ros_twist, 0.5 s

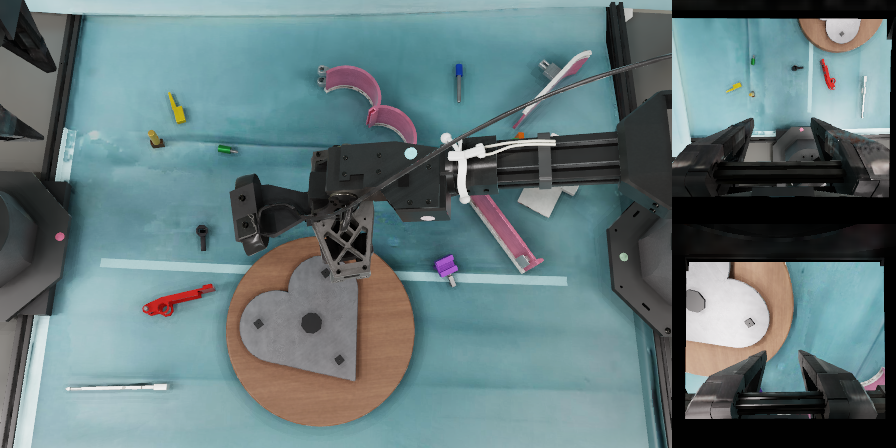R 16 6 76, -1 -1 -100, 98 19 -1, 37. L 67 289 319, 0 -42 -91, -100 1 -1, 65. Camera -184 37 815, 27 -3 -96, 2 -100 4

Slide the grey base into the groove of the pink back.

right_twist: {linear: {x: -0.129, y: 0.031, z: -0.002}, angular: {x: 0.00, y: 0.00, z: -0.34}}
right_gripper: {position: 0.037}
left_twist: {linear: {x: 0.000, y: 0.000, z: 0.000}, angular: {x: 0.00, y: 0.00, z: 0.00}}
left_gripper: {position: 0.065}
